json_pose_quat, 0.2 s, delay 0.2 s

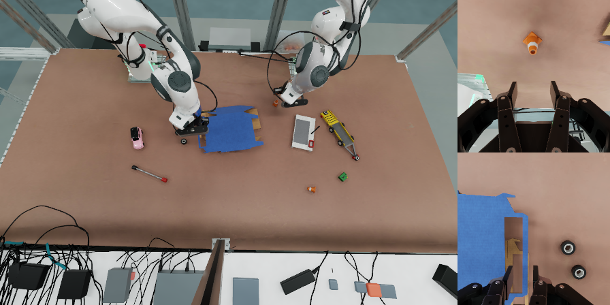R 460 -131 144, -1 -1 -100, 15 -99 1, 28. L 206 308 111, -46 -12 -88, 20 -98 3, 52. Camera 839 28 932, -32 0 -95, -2 100 1
{"right": {"position": [0.460, -0.131, 0.144], "rotation": [0.007, 0.997, 0.075, -0.006], "gripper": 0.028}, "left": {"position": [0.206, 0.308, 0.111], "rotation": [0.040, 0.965, 0.093, -0.244], "gripper": 0.052}}

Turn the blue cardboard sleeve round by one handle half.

{"right": {"position": [0.460, -0.131, 0.145], "rotation": [0.007, 0.997, 0.075, -0.005]}, "left": {"position": [0.193, 0.320, 0.090], "rotation": [0.026, 0.961, 0.095, -0.259]}}
